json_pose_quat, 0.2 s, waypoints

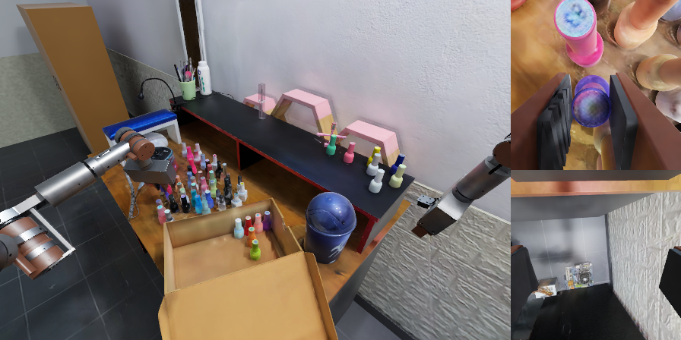R 579 -459 167, 27 -1 -96, 60 -78 17, 72. L 841 351 74, 34 -3 -94, -9 -100 0, 19. Base. Head 0 37. Camera 149 -1 676, 80 0 -61, 0 -100 0
{"right": {"position": [0.579, -0.459, 0.167], "rotation": [0.050, 0.936, 0.326, 0.126], "gripper": 0.072}, "left": {"position": [0.841, 0.351, 0.074], "rotation": [0.007, 0.983, -0.046, 0.175], "gripper": 0.019}, "base": [0.000, 0.000, 0.000], "head": [0.000, 0.652]}

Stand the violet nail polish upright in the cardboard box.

{"left": {"position": [0.839, 0.351, 0.083], "rotation": [0.006, 0.984, -0.046, 0.171], "gripper": 0.012}}
